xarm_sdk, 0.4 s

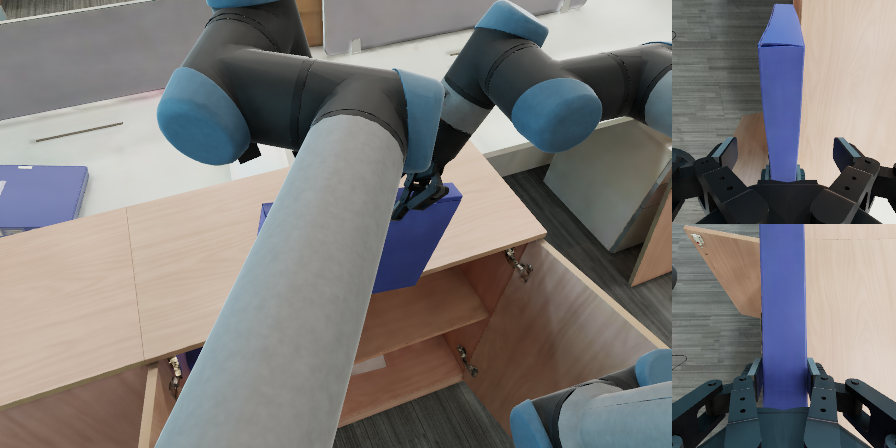R 377 -19 725, 0 48 -88, 100 0 0, 36. L 380 91 795, 0 -22 -98, 100 0 0, 85. Camera -65 233 1263, 61 -22 -76, -35 -94 0
right.set_servo_cartesian([377.5, -19.1, 725.3, -179.9, -28.6, 90.2])
right.set_gripper_position(362)
left.set_servo_cartesian([379.6, 91.4, 794.5, 179.9, 12.8, 89.9])
left.set_gripper_position(850)

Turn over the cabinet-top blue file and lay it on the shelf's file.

right.set_servo_cartesian([377.7, -19.1, 725.7, -180.0, -28.6, 90.2])
right.set_gripper_position(0)
left.set_servo_cartesian([378.0, 68.7, 744.3, 179.5, 11.1, 90.4])
